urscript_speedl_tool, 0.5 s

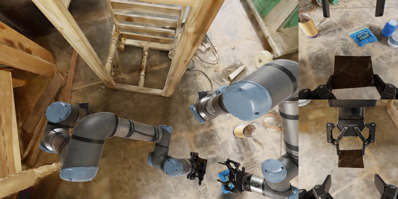R 372 917 -214, -60 79 12, 19 0 98, 87. L 283 989 -197, 60 79 -12, -20 0 -98, 82. Camera 1229, -1 98 20, 100 1 0

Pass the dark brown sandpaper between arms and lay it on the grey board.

speedl(in_tool([0.001, -0.004, 0.097, -0.05, -0.01, -0.05]), a=5) # right
rq_move(1) # right
speedl(in_tool([0.000, 0.000, 0.000, 0.00, 0.00, 0.00]), a=5) # left
rq_move(134) # left
